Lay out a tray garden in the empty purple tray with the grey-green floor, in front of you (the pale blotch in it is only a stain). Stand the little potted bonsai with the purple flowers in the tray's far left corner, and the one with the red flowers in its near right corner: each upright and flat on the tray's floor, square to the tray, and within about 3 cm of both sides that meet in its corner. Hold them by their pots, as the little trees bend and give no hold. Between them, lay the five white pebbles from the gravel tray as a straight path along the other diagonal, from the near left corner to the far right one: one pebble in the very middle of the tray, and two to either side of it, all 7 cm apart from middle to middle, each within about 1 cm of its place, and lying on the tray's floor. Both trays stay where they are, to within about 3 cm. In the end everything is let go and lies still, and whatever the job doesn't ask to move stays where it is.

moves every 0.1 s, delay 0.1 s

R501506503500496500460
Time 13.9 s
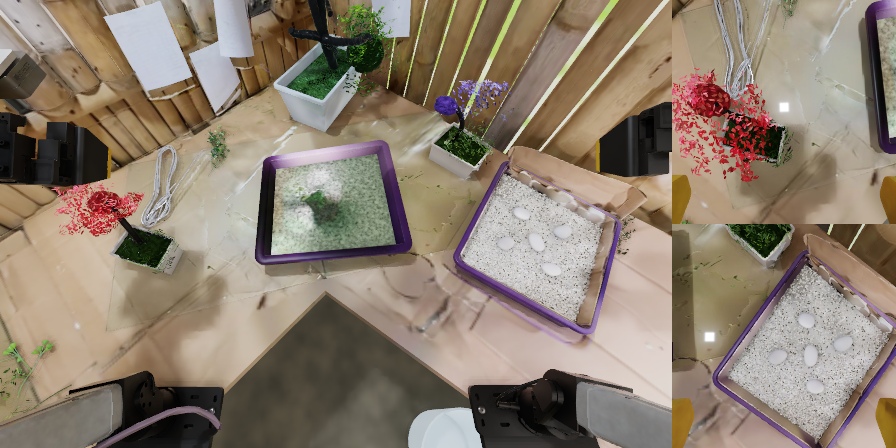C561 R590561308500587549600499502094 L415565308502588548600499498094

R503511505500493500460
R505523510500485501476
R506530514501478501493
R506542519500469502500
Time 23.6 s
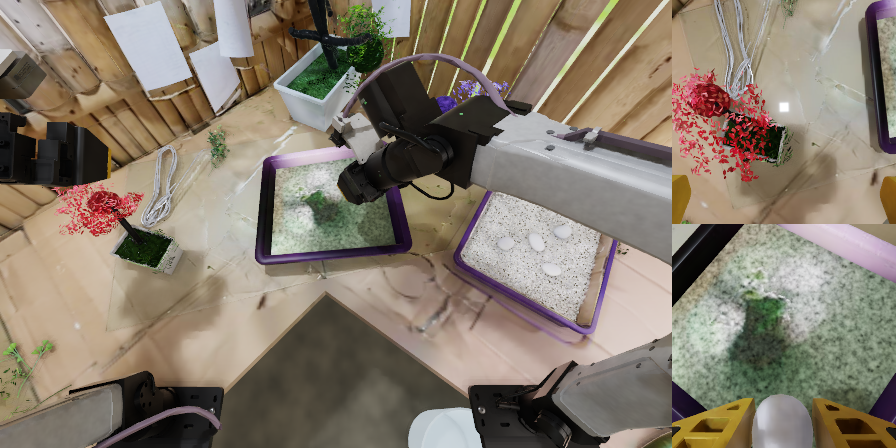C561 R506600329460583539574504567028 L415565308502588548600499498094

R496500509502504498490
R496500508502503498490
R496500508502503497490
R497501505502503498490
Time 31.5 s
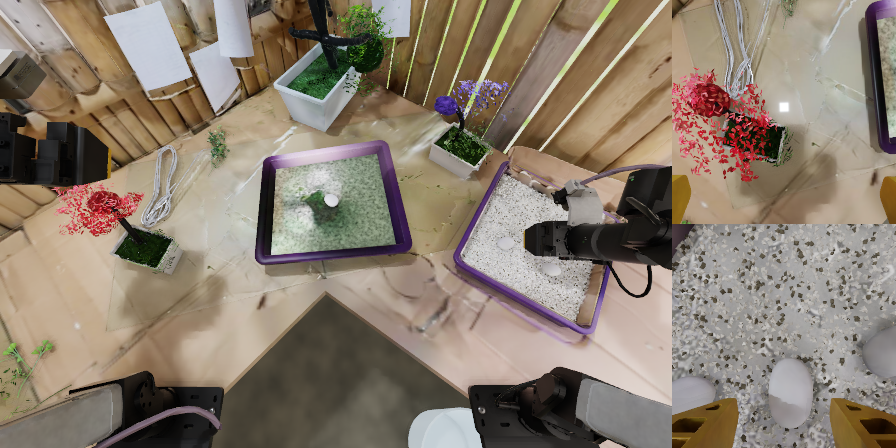C561 R602624312500588547600501498046 L415565308502588548600499498094

R501497501
R501497501
R500497501
R500497501
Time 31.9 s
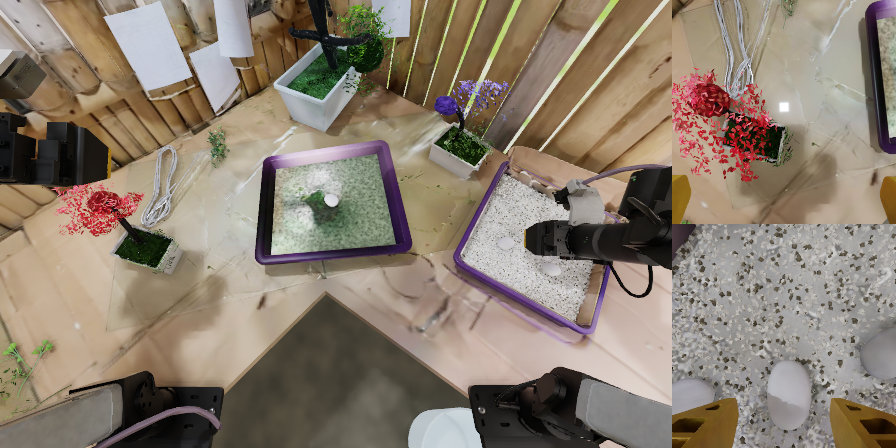C561 R603624312500588548600501498046 L415565308502588548600499498094

R500497501
R500498501
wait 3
R501505502
R502511503
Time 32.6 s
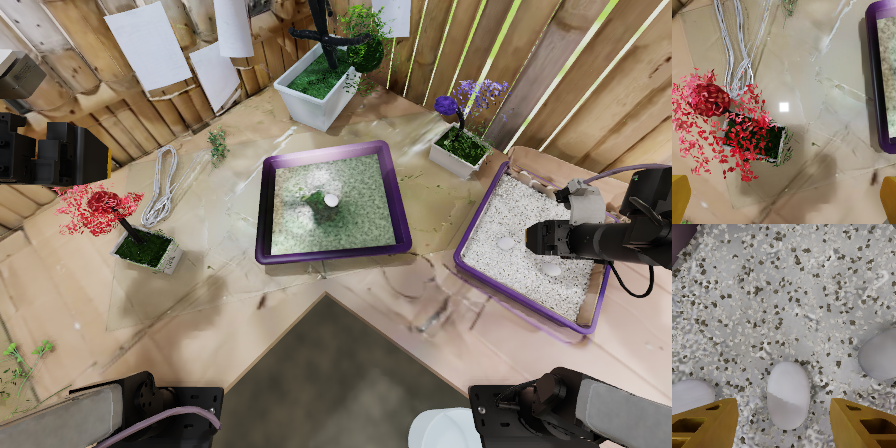C561 R603623312500587549600501498046 L415565308502588548600499498094

R501517501
R500523498497500501500
R499524496496500502500
R499522496496500502500
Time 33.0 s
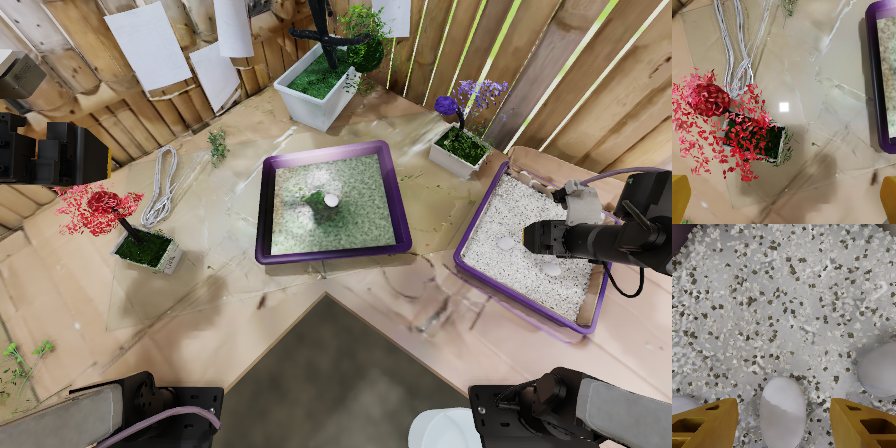C561 R604626314501586551600500498046 L415565308502588548600499498094

R499517496496500502500
R499512497497500501500
R499509497
R499508497
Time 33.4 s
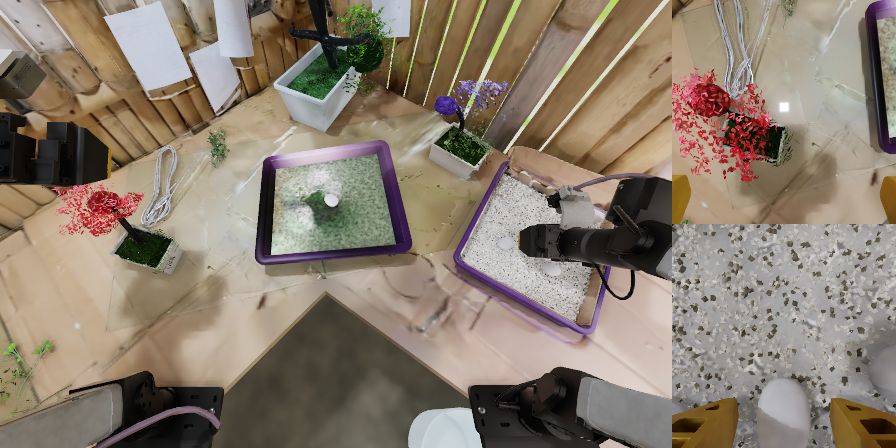C561 R603629314501586551600500498046 L415565308502588548600499498094

R499508497497500501500
R500507497497500501500
R500506498498500501460
R500503499498500501460
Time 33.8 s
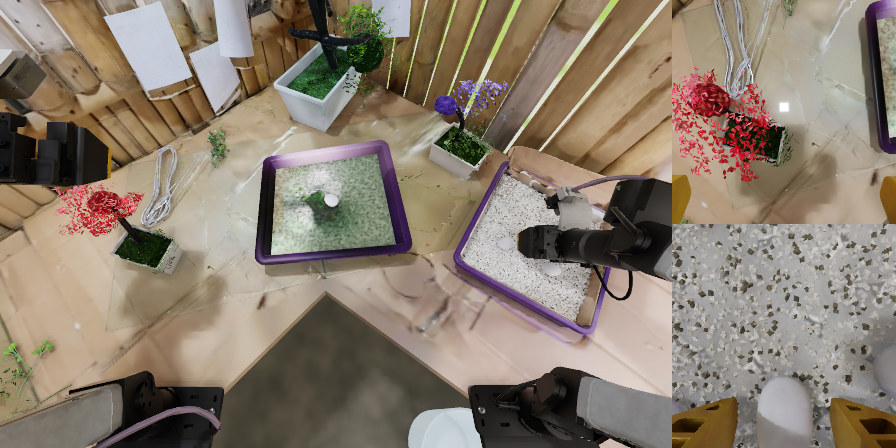C561 R603630313500587550600501498036 L415565308502588548600499498094

R501503498498500500475
R501502499499500500475
R501502499499500500475
R501497499
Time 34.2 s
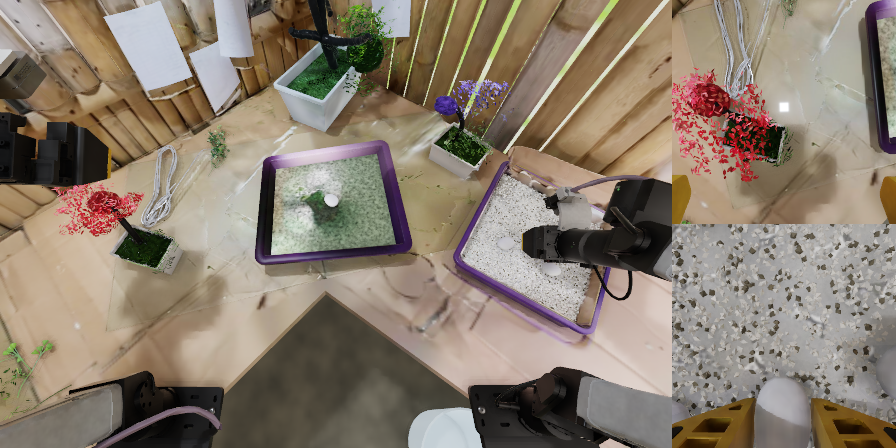C561 R603630313500587550600501499026 L415565308502588548600499498094

R501491499
R501479500
R502467502
R503456504504501498490
R507446509508501496490
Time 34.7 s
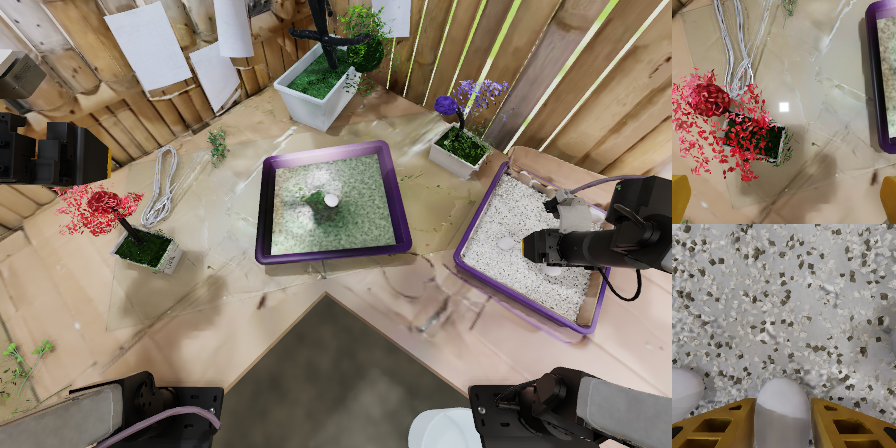C561 R601629309497591542600504499026 L415565308502588548600499498094

R508449511510501496490
R507457510509501496490
R505469509507500497490
R504475509507500497490
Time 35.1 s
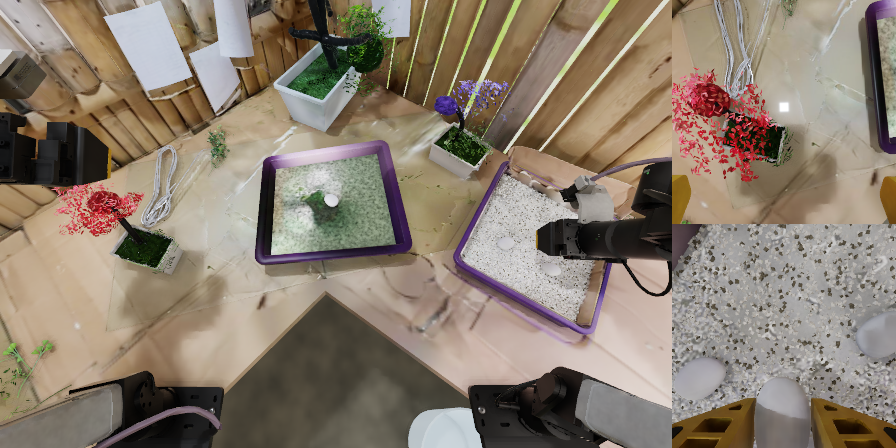C561 R602620309498590543600503498026 L415565308502588548600499498094

R504478509507500497490
R504479509507500497490
R504479509507500497490
R504479509507500497490
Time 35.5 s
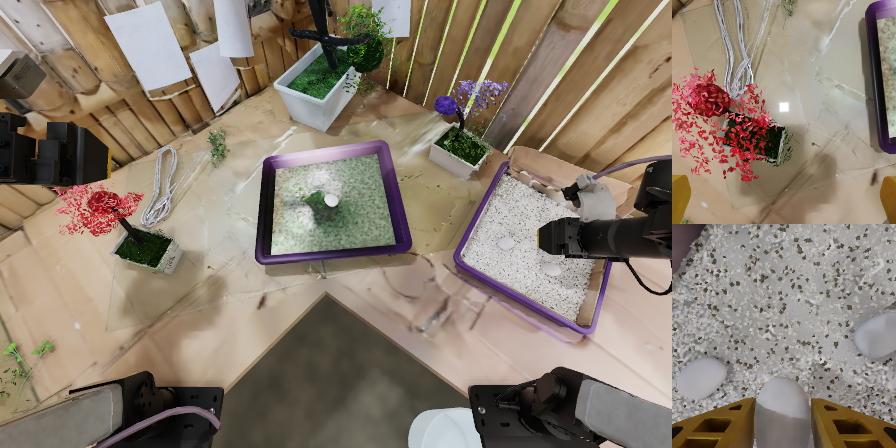C561 R602619309498590544600503498026 L415565308502588548600499498094

R503482507506500497490
R501489504503500498490
R500496502
hold
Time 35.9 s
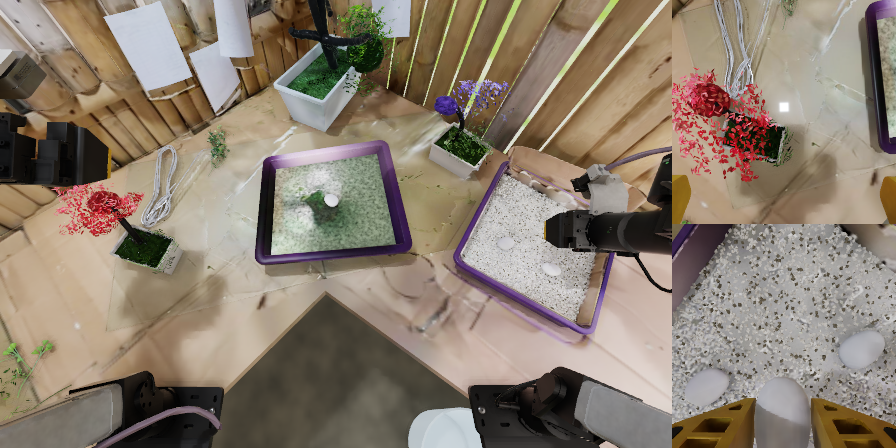C561 R603614311500587548600501498026 L415565308502588548600499498094

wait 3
R493501501500499500490
R484501502500497500490
R465501504500493500490
R451502505500491501490
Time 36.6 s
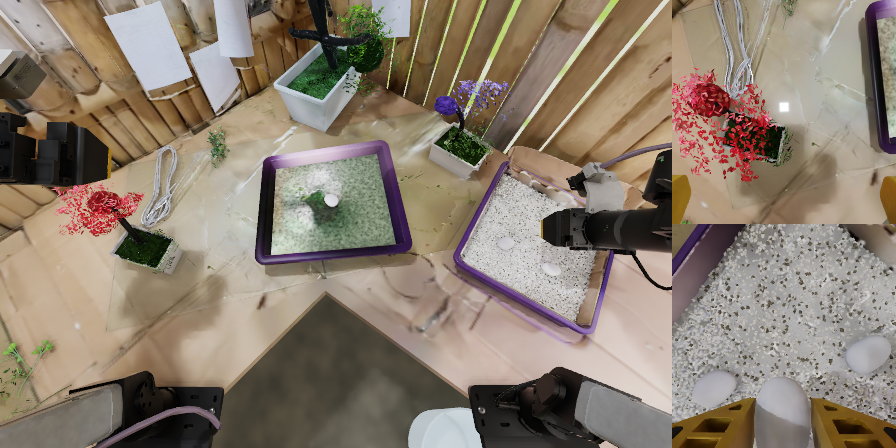C561 R600614312499587549600500502026 L415565308502588548600499498094

R436505504499489501490
R429509503498489501490
R425511503498489501490
R426512503497490501490
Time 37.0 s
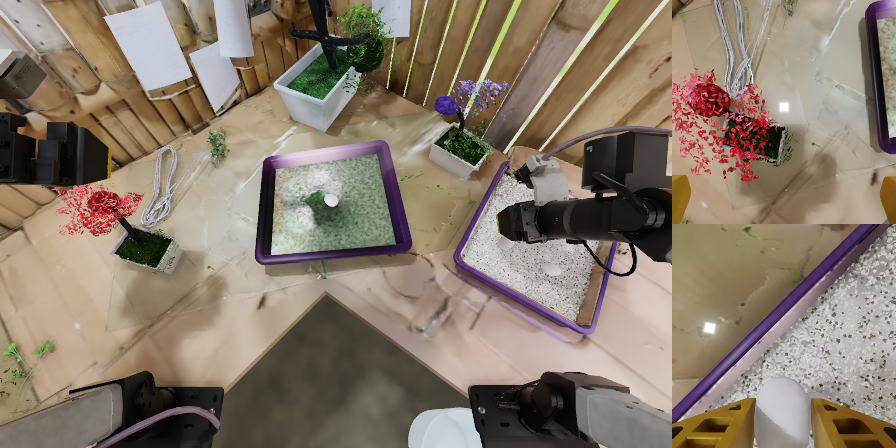C561 R577612316489586549598500522026 L415565308502588548600499498094

R427514504496490500490
R427511508497490500490
R426504512500490500490
R426503513501490500490
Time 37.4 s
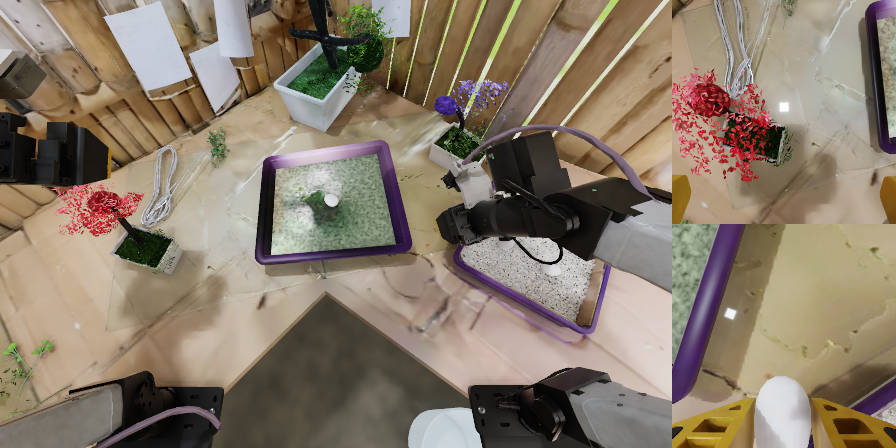C561 R550614317480588544592501540026 L415565308502588548600499498094

R425504512500489500490
R425506512500488499490
R424506512500488499490
R423506512500487500490
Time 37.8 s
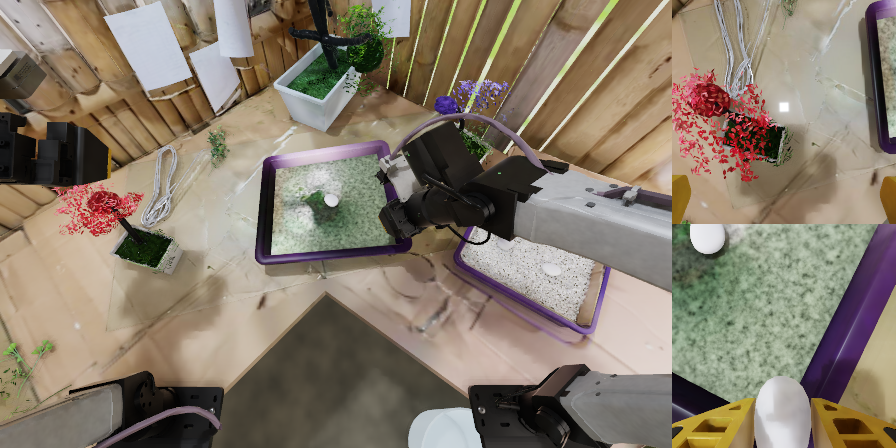C561 R523614320472587540583501556026 L415565308502588548600499498094

R423507511500487500490
R424508509499486499490
R433515507499487498490
R442520506499487499490
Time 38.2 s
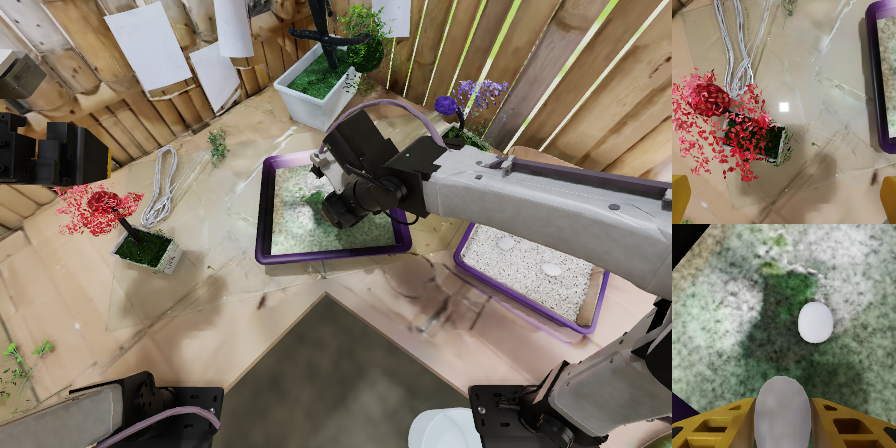C561 R496614325465587536573501568026 L415565308502588548600499498094

R462529504498491498490
R477535503498495498490
R488534500498497498490
R492529498
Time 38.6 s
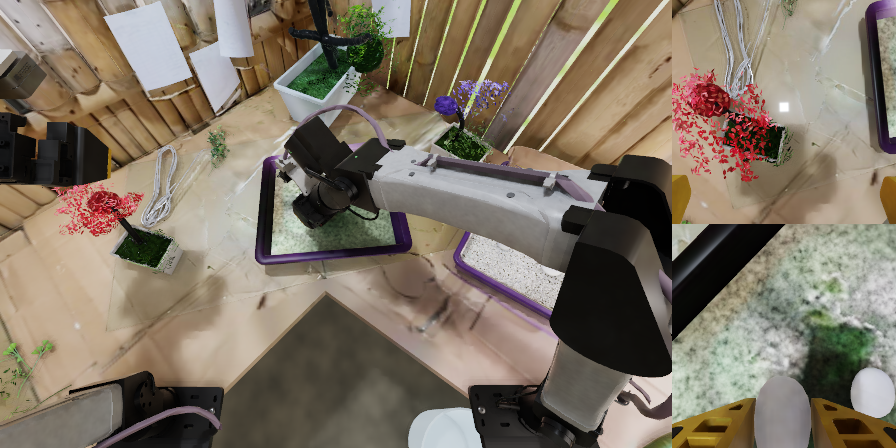C561 R485620328464587534568500573026 L415565308502588548600499498094

R494525496
R496526494498498499490
R499527492497498498490
R501527490496498497490
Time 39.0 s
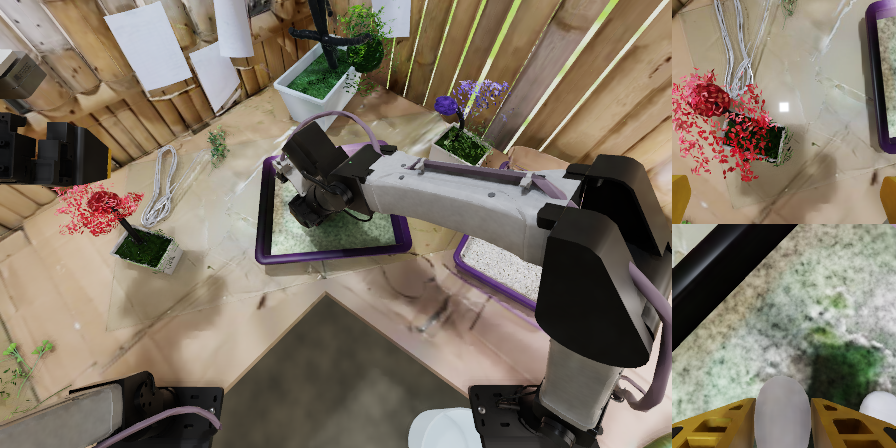C561 R482622330462585536568500573026 L415565308502588548600499498094

R503527489495498496490
R503526489495498496490
R502526489496498496490
R502525489496498496490
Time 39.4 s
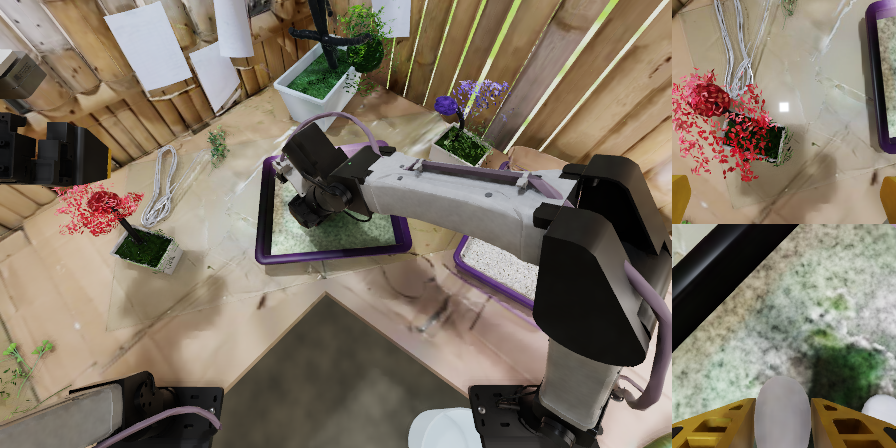C561 R482623330462585535568500574026 L415565308502588548600499498094

R502521490496498497490
R501513493497499498490
R500504497
hold
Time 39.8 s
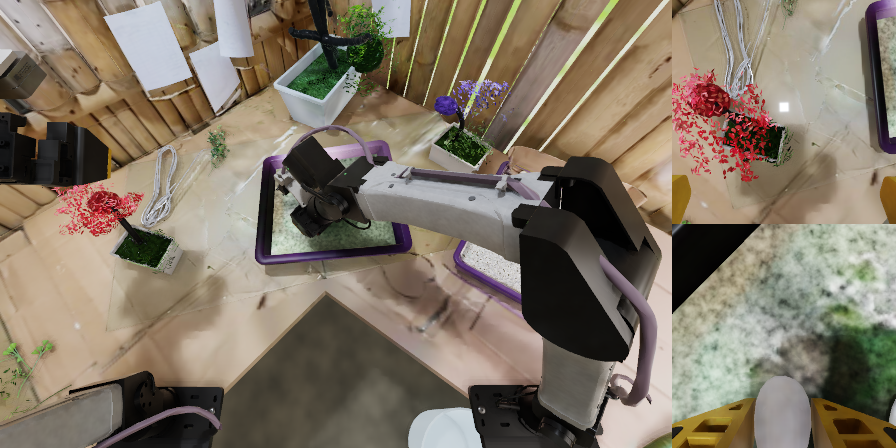C561 R483629327464588532567500574026 L415565308502588548600499498094

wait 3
R500499500500500500520
R500499500500500500520
R500499500500500500516
hold
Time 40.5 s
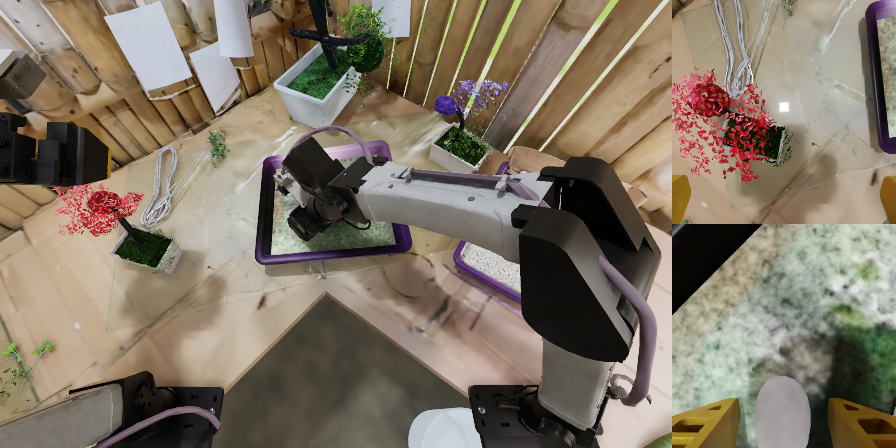C561 R483629327464588532567500575044 L415565308502588548600499498094

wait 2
R500495501500502500500
R500491501501503500500
R500487501501505501500
R500481503501507501500
R500470504501511501500
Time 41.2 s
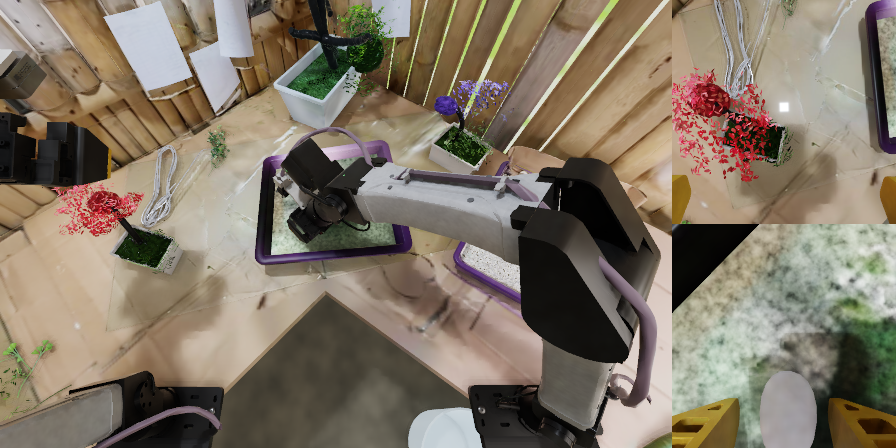C561 R483629326465589530567501574045 L415565308502588548600499498094

R499460506502514502500
R506449507505521504500
R516441507507527505500
R541448504508533504500
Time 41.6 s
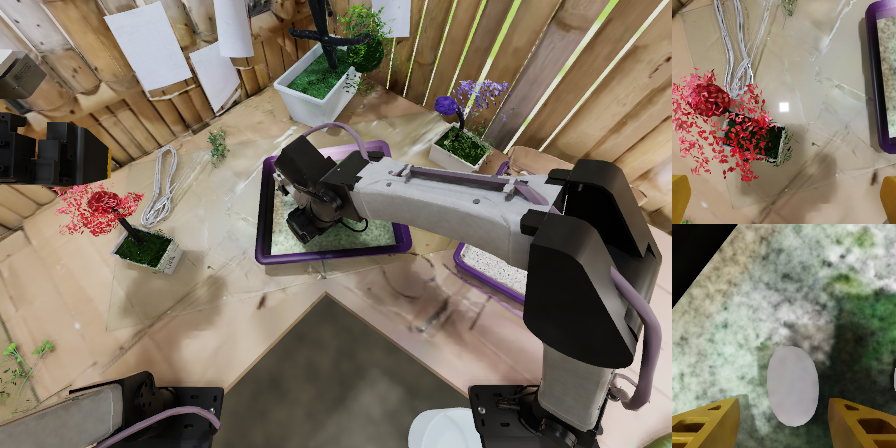C561 R485626323472591530575501566045 L415565308502588548600499498094

R560457503509538505500
R578474499507541503500
R585484500506543502500
R589487502506544501500
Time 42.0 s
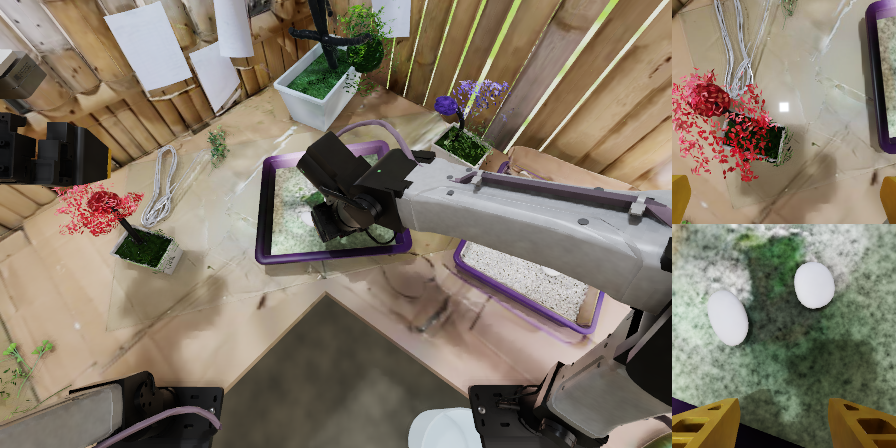C561 R502617319482590539592500540045 L415565308502588548600499498094

R588486501507544501500
R588486499507543501500
R588487497507543500500
R589489496506542500500
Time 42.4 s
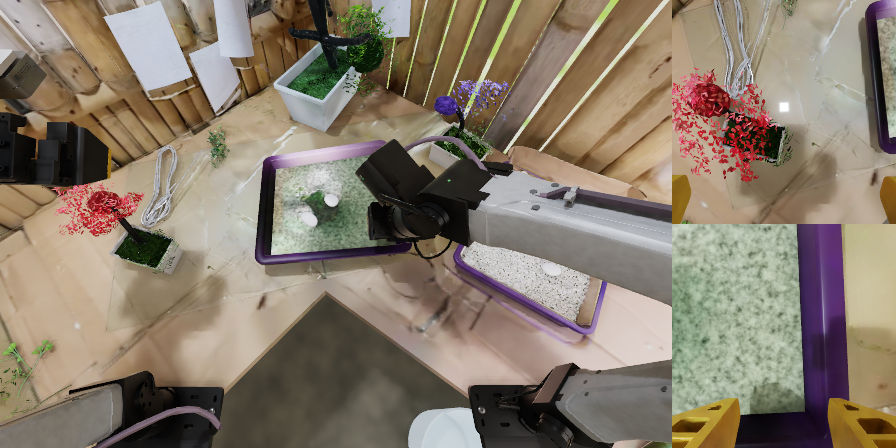C561 R529617316501590544600499501045 L415565308502588548600499498094

R588490495506542500500
R588490493506541499500
R587491491506541498500
R585492491506540498500
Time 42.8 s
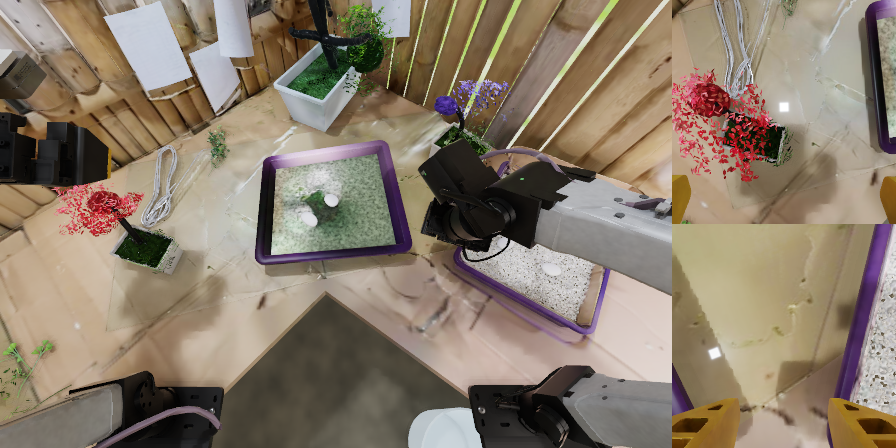C561 R556617313518590540592499461045 L415565308502588548600499498094

R583493490506538497500
R568504493505530497500
R554514495504523496500
R534517499504514497500
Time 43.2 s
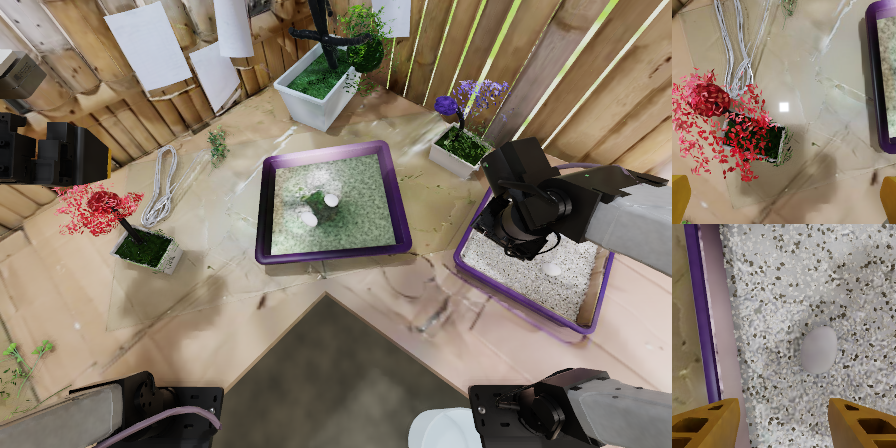C561 R579618311531589533572500431045 L415565308502588548600499498094

R523516499502508496500
R515510499501505496500
R513504498500504496500
R512499500501504496500
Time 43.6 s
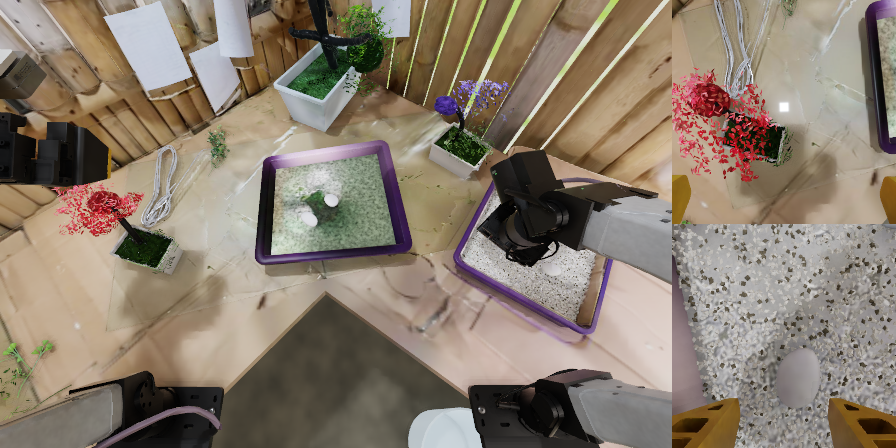C561 R583624311533589532567501426045 L415565308502588548600499498094

R511498500501503496500
R511498500501503496500
R511498500501503496500
R509498500501503496500
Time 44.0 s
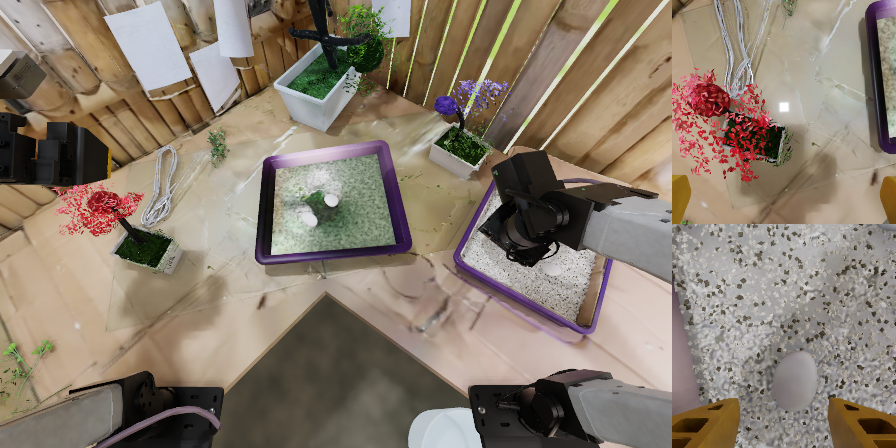C561 R584624311534588532567501425045 L415565308502588548600499498094

R506498500501502497500
R503499500
hold
hold
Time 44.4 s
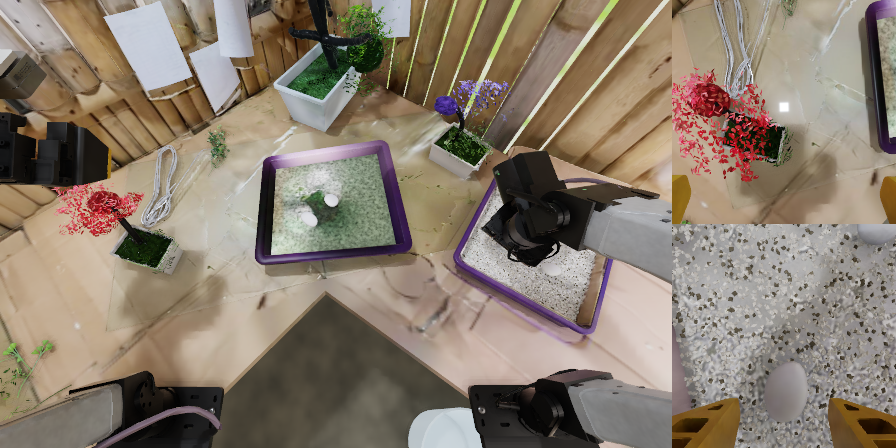C561 R586623311537587532565499424045 L415565308502588548600499498094

hold
hold
R503506501
R505511502
R506515500
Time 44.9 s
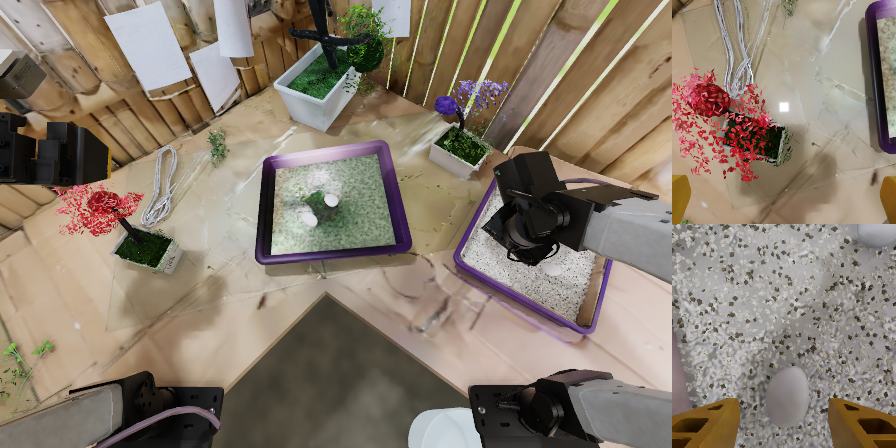C561 R587624312538586533564501424045 L415565308502588548600499498094

R504517499497498500500
R501516499497497501500
R499515499498497501500
R497509499498497501500
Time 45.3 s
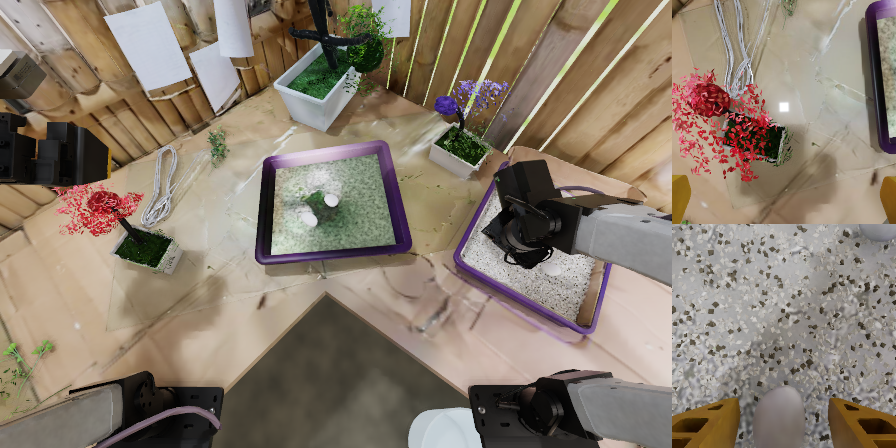C561 R589629312539586532563500423045 L415565308502588548600499498094

R497505498498498501500
R497502499498498501500
R497502499498498501500
R497502500498497501500
R497502500499497501500
R497502500499498501460
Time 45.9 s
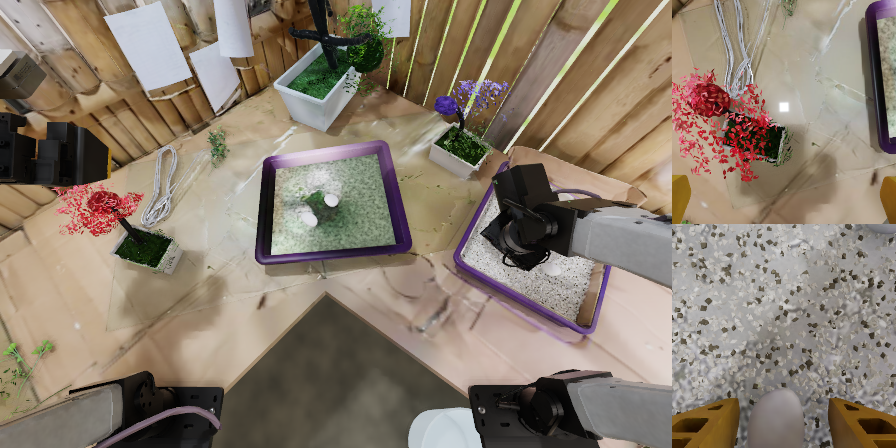C561 R589630312539586532564500423045 L415565308502588548600499498094

R497502499499498501460
R497502499499499501475
R497502499499499501475
R497502499499499501475
R497496499
R497491499
R495479501
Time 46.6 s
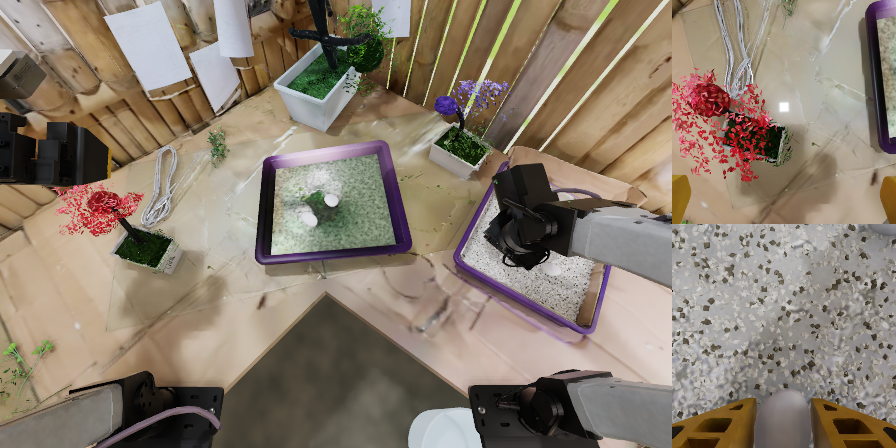C561 R589630312539587532564499423026 L415565308502588548600499498094

R494467503
R492456508505499502490
R490448515509500502490
R490453515510500502490
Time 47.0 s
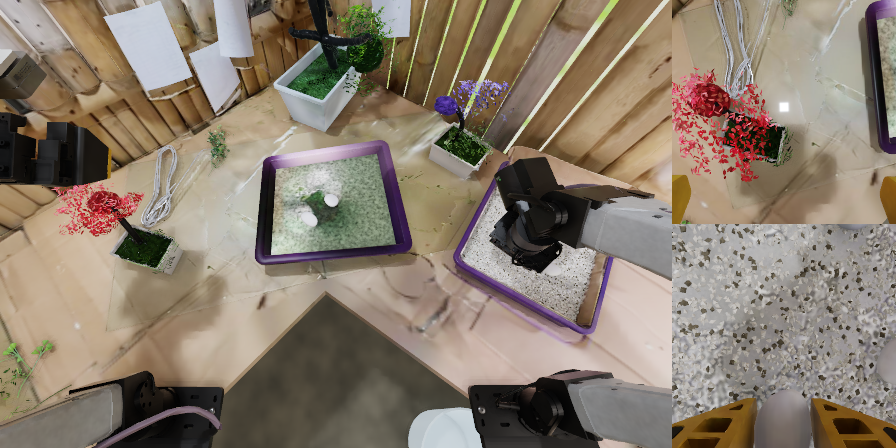C561 R589625307539589524565492424026 L415565308502588548600499498094

R491463513510501502490
R494473510509501502490
R495479510508501502490
R496481510508501502490
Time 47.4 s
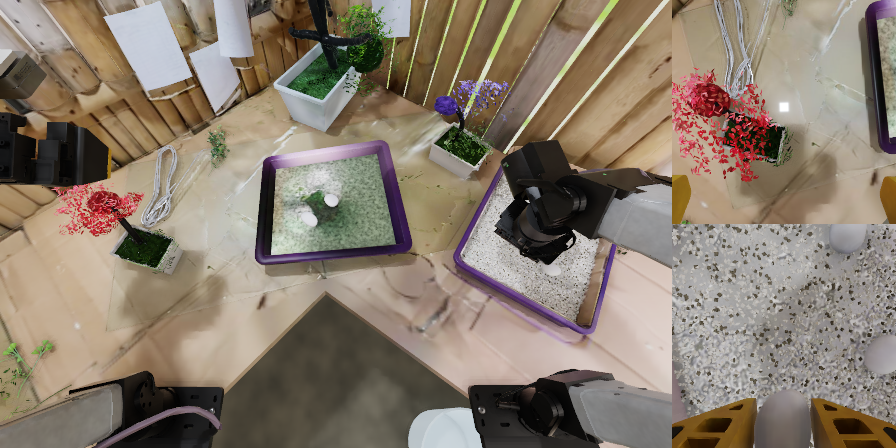C561 R588619308539589526565494424026 L415565308502588548600499498094

R496481510507501502490
R496482510507501502490
R496482510508501501490
R496486508507501501490
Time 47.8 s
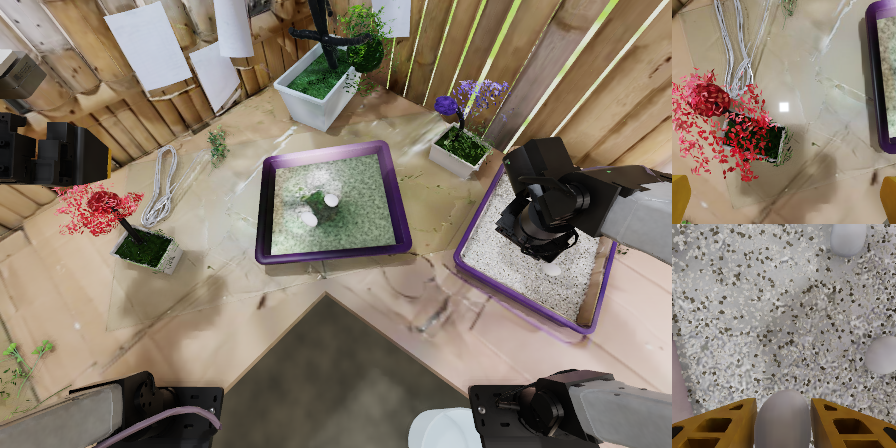C561 R587617309538588527565495424026 L415565308502588548600499498094

R497491505504500501490
R499496503
R500498501
hold
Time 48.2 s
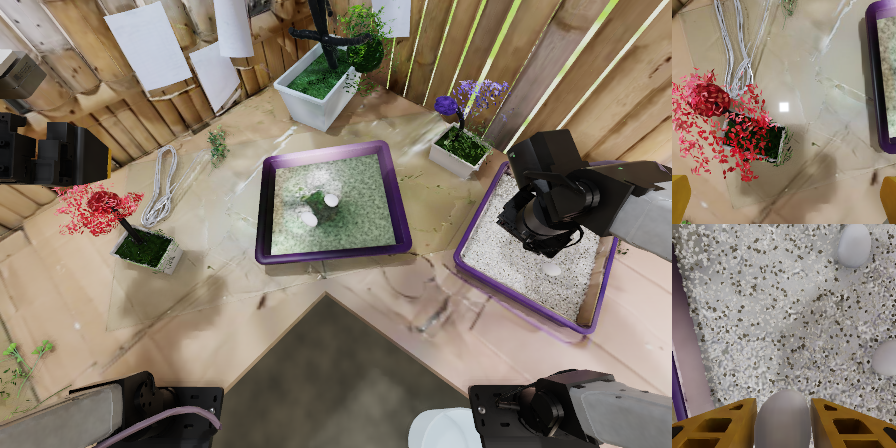C561 R587614311537587531565500424026 L415565308502588548600499498094

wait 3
R492500501500498500490
R484500501500495500490
R467501501500490500490
R456502500499487499490
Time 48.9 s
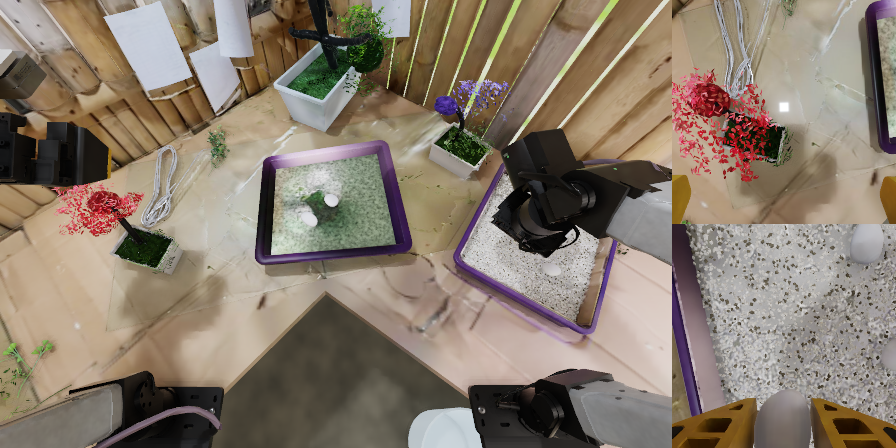C561 R583614311535587534568500427026 L415565308502588548600499498094

R442503500499483499490
R435504501499481499490
R431507501499480498490
R430508501499480497490
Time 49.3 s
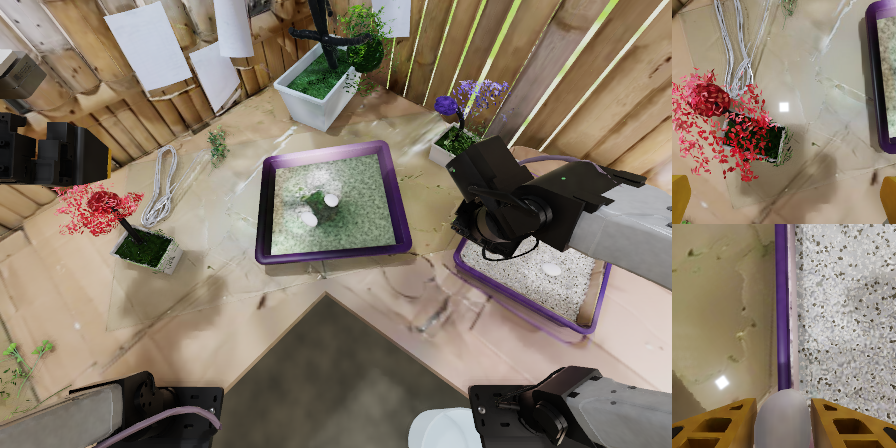C561 R561613311525587542584503445026 L415565308502588548600499498094

R429508501499480497490
R429507503500479497490
R429507504500479497490
R428507504500478497490
